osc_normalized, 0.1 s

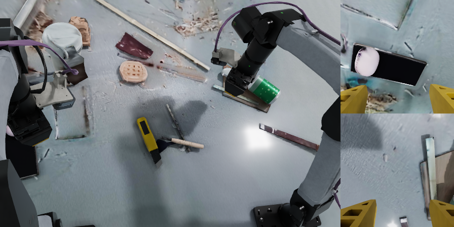R 375 -191 107, -3 -1 -100, 79 -61 -2, 50. L 242 346 134, -1 0 -100, -87 -50 1, 60. Camera -26 197 697, 44 -26 -86, -12 -97 23

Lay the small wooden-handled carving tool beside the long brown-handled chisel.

[-0.129, 0.114, 0.001, 0.004, -0.006, 0.094, 0.13, 0.000, 0.000, 0.000, 0.000, 0.000, 0.000, -0.29]
